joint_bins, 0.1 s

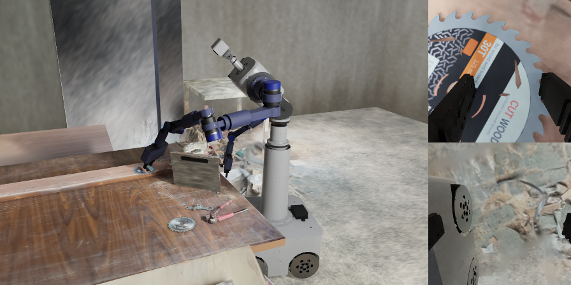R joints -94 78 100 -103 21 48 -8, 227 -421 -327, 14 1 -99, -3 -100 -1, 82. L joints -43 60 24 -92 -67 38 -37, 754 211 42, 40 -31 -86, -61 -79 0, 42. Base. Camera 621 2143 867, -11 -93 -34, -99 12 0

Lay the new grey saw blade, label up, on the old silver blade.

128 128 128 128 128 128 128 255 128 128 128 127 127 128 128 61 128 128 128
